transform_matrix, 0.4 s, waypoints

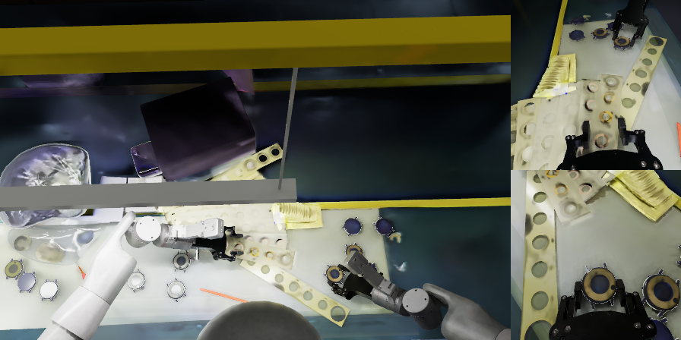R 257 -217 21, 43 55 -72, 78 -62 -1, 47. L 345 53 81, -1 -84 -55, -100 2 0, 39. Camera 79 12 1181, 40 -2 -92, -5 -100 0
right matrix: 0.454 0.782 0.428 0.257 0.556 -0.623 0.550 -0.217 0.696 -0.011 -0.717 0.021; gripper: 0.047
left matrix: -0.013 -1.000 -0.014 0.345 -0.545 0.019 -0.838 0.053 0.838 -0.003 -0.545 0.081; gripper: 0.039

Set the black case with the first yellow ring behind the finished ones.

right matrix: 0.439 0.792 0.425 0.267 0.568 -0.611 0.552 -0.198 0.696 -0.001 -0.718 0.046; gripper: 0.041
left matrix: -0.014 -1.000 -0.013 0.346 -0.543 0.019 -0.839 0.053 0.839 -0.004 -0.544 0.081
